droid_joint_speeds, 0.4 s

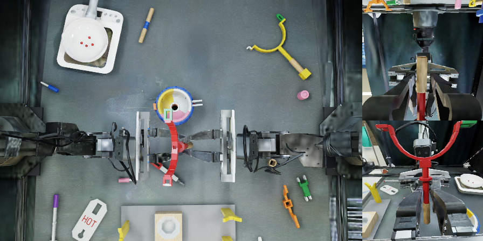R joints 1 3 51 2 -56 -3, -12 2 189, -1 100 1, 100 1 2, 10. L joints -2 12 51 -3 -64 3, -10 -4 151, -1 -100 0, 100 -1 1, 22. Camera 0 7 849, 7 0 -100, 0 -100 0

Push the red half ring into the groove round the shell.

[0.00, 0.00, 0.00, 0.00, 0.00, 0.00, 1.00, 0.01, -0.13, 0.22, 0.01, -0.07, -0.02, 0.70]
